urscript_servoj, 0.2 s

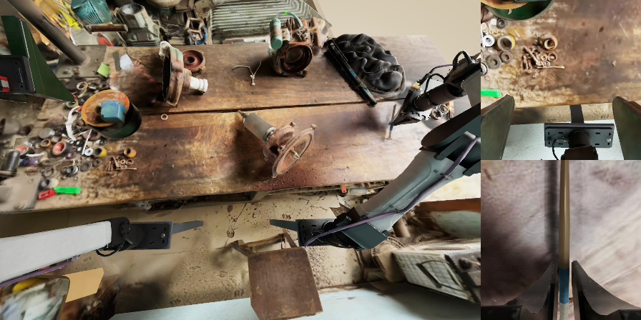R joints -40 142 128 -58 -3 -12, 400 -642 28, 26 -15 -95, -46 -89 2, 11. L joints 12 85 111 -87 6 11, 275 358 310, 50 0 -86, 0 -100 -1, 87. Camera 54 -10 548, 34 -2 -94, -2 -100 2
servoj([-0.6991, 2.4828, 2.2281, -1.0163, -0.0478, -0.2075]) # right
rq_move(223) # right
servoj([0.2051, 1.4778, 1.9401, -1.5138, 0.0987, 0.1871]) # left
rq_move(0) # left

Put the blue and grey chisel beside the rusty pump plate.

servoj([-0.6916, 2.4065, 2.2309, -1.0537, -0.0737, -0.2269]) # right
rq_move(255) # right
